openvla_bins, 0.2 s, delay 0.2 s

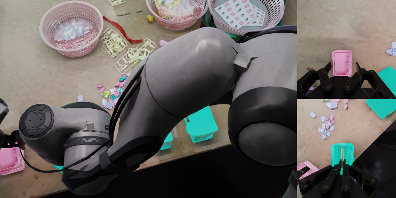R -225 183 890, -4 41 91, 83 52 -20, 9. L -428 160 936, 1 42 91, 96 -27 12, 88. Camera 955, 0 -43 -90

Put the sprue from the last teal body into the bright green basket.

129 120 112 128 129 128 0 139 124 117 128 134 141 255
